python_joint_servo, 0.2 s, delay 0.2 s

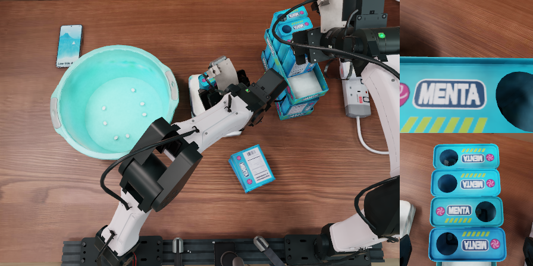R joints 4 98 94 -49 -8 -10, 449 -203 240, 57 16 -80, 27 -96 -1, 88. L joints -47 126 91 -39 -50 -69, 414 11 94, 68 40 -62, 51 -86 1, 80. Camera 25 43 903, 30 1 -95, -1 -100 -2
right.servo_j([0.068, 1.715, 1.633, -0.853, -0.134, -0.171])
right.gripper.move(0.088)
left.servo_j([-0.813, 2.196, 1.586, -0.678, -0.881, -1.201])
left.gripper.move(0.080)

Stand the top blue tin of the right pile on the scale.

left.servo_j([-0.815, 2.191, 1.585, -0.673, -0.927, -1.197])
left.gripper.move(0.038)
